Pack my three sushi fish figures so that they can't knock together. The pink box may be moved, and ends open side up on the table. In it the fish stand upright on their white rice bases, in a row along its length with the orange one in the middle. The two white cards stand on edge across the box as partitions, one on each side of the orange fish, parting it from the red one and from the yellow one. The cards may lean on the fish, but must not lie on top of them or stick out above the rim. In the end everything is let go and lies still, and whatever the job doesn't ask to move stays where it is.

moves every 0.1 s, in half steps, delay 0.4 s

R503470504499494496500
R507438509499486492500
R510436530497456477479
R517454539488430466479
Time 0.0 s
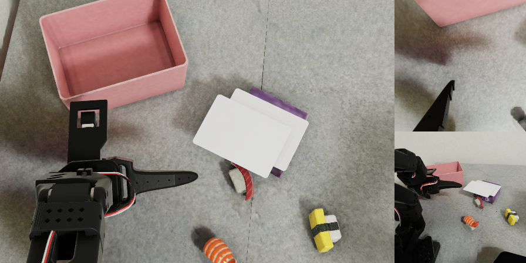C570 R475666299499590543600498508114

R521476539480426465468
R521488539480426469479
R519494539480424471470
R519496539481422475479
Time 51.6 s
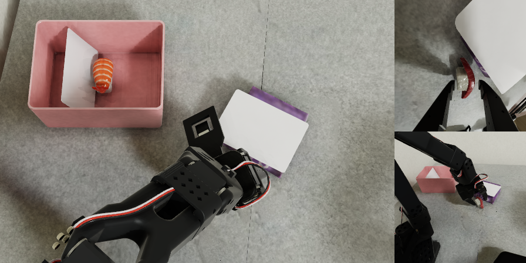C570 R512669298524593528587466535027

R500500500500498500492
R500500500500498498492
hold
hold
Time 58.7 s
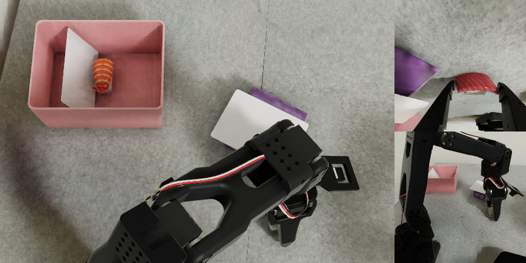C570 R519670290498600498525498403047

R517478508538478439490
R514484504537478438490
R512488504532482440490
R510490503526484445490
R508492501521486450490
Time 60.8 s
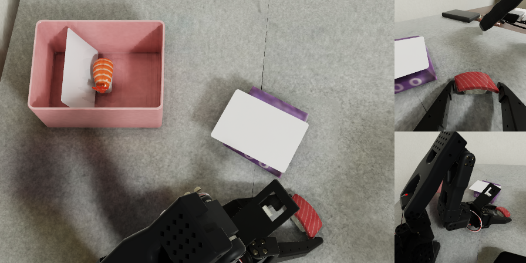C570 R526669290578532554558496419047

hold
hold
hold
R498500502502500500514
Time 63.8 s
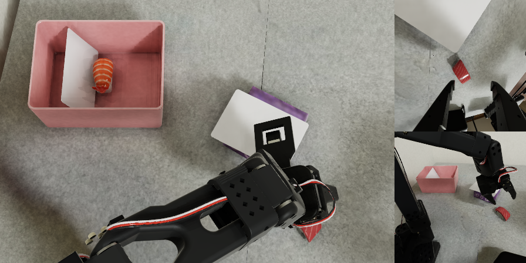C570 R525661290524596516594473522040

R503506496
R500502498
hold
R503502496
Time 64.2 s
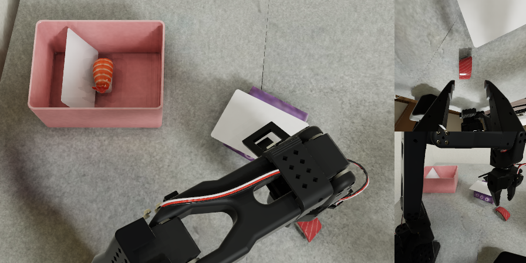C570 R526662289502600501581498558034

R503502496
hold
hold
hold
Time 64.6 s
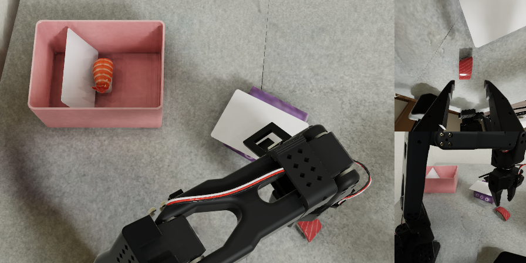C570 R526662289501600500581499559034

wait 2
R504512499500506498500
R509522495502512498500
R506528497500508498500
R502530498
R500524500
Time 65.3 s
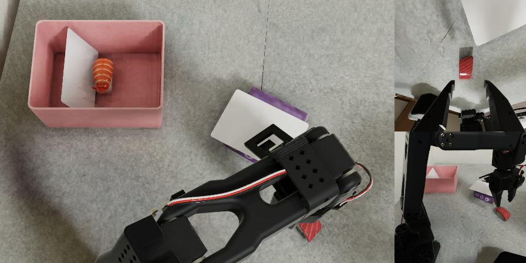C570 R526662289500600500581500559034

R500516500
R502508500500502500478
R500504500500502500478
R500502502500502500485
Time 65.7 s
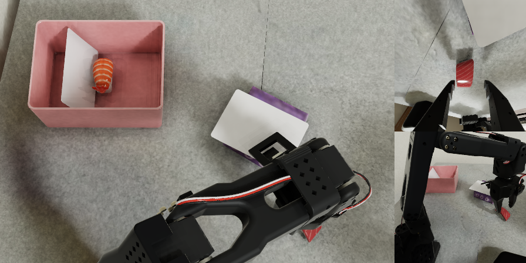C570 R527667288501600500582499557034

R502500502500502498492
R502500500500502498492
R500502500500504500492
hold
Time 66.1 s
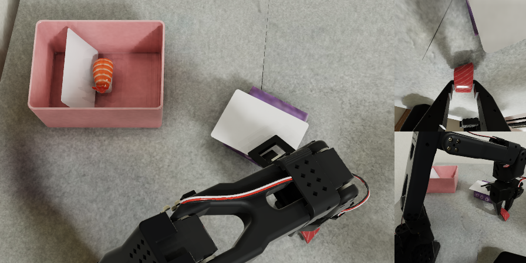C570 R527669288500600500582500557019

hold
hold
hold
R497462504503514496490
R497422506505526491490
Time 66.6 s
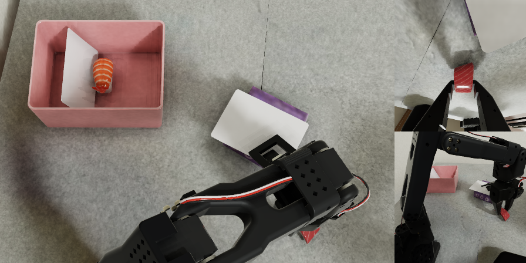C570 R527669288501600500583500556019

R496390512512536485490
R492378515517544482490
R458410541520534483490
R429444565526522483490
R407478574525508491490
R403492578529500496490
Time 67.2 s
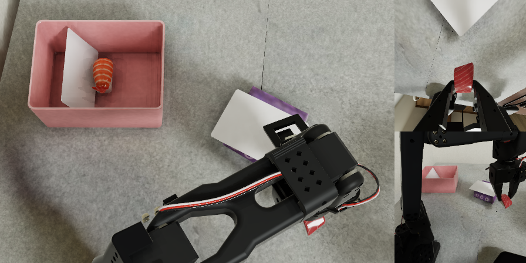C570 R527654288506600503595493532019

R399500575528500502490
R399500575529500506490
R397502575529502512490
R397502575528504518490
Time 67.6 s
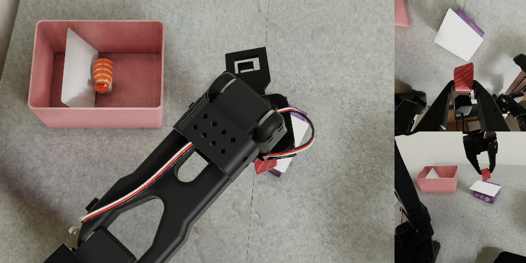C570 R513644301516597519598482510019

R413502561522502517490
R429502549516502516490
R460500527509500509490
R485498508
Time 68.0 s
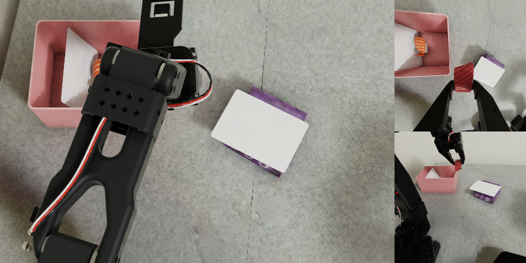C570 R493645317511591539599488500019

R494496501
R494496501
R494496499
R494496499
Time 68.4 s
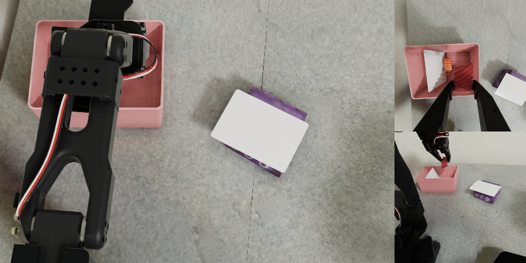C570 R482646325505588547600497496019

R496498499
hold
hold
hold
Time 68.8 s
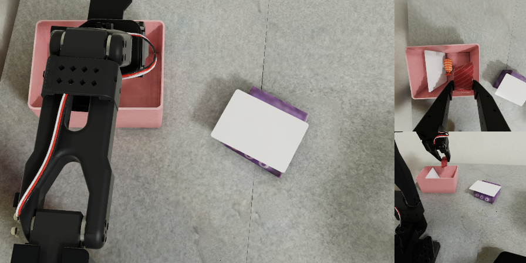C570 R482646325504588547600497497019

hold
R498520502498500500490
R497542504492498501490
R497558504488498500490
R498568502486498500490
R498570502486498500490
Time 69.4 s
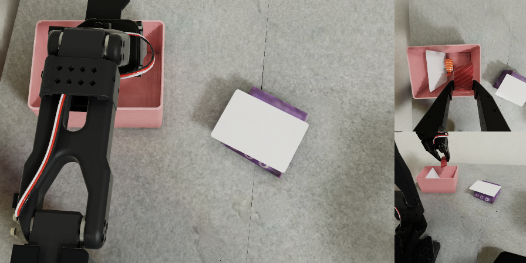C570 R481646325504588548600497498019

R498570502486498500490
R498554500488498500490
R496538499492498501490
R496524501
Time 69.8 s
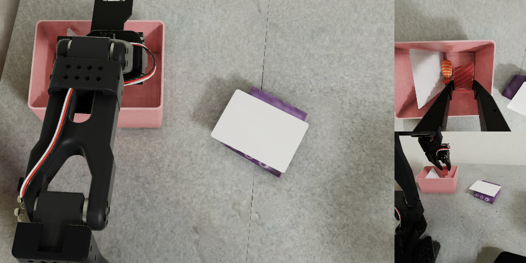C570 R481657327503590543600497499019

R496518499496498499490
R498510500
R500506500
hold
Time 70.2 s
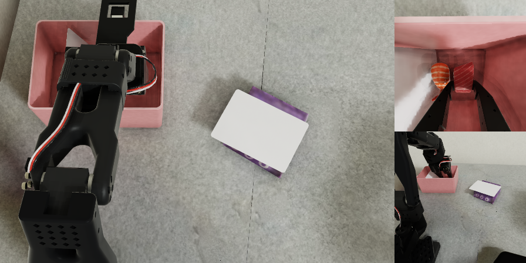C570 R480667327503593537600497500019

hold
hold
R500504500498500500514
R500502500500500500505
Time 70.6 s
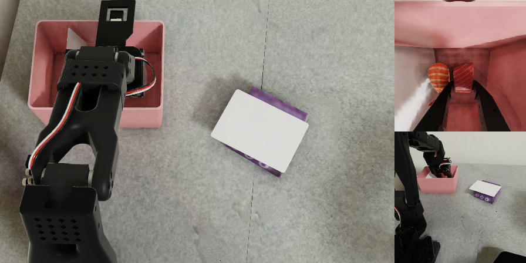C570 R480668327503593536600497501019

hold
hold
hold
hold
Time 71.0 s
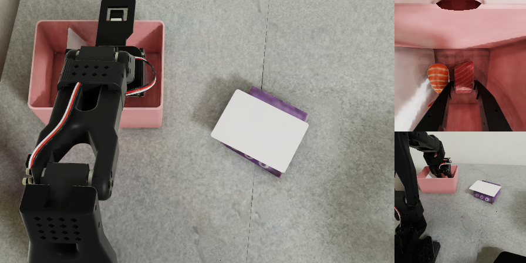C570 R480668327503593536600497501024

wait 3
R501486496
R499472494
R503436494510500499500
R505410495518502500500
R505414495518504500500
